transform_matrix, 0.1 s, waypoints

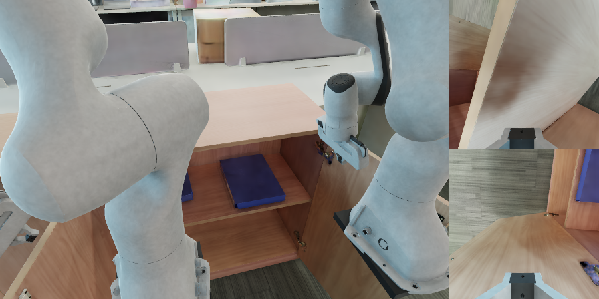R 283 -341 383, -2 -27 -96, 100 7 -4, 0. L 212 557 373, 23 -63 -74, -25 70 -67, 0. Camera -304 201 941, 78 -20 -59, -24 -97 0
right matrix: -0.077 0.997 -0.023 0.283 0.960 0.068 -0.273 -0.341 -0.271 -0.043 -0.962 0.383; gripper: 0.000
left matrix: -0.940 -0.253 0.228 0.212 -0.341 0.699 -0.628 0.557 0.000 -0.669 -0.744 0.373; gripper: 0.000

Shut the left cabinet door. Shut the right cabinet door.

right matrix: -0.083 0.996 -0.046 0.261 0.976 0.072 -0.206 -0.386 -0.202 -0.062 -0.978 0.427
left matrix: -0.940 -0.255 0.227 0.212 -0.341 0.698 -0.629 0.558 0.002 -0.669 -0.743 0.373
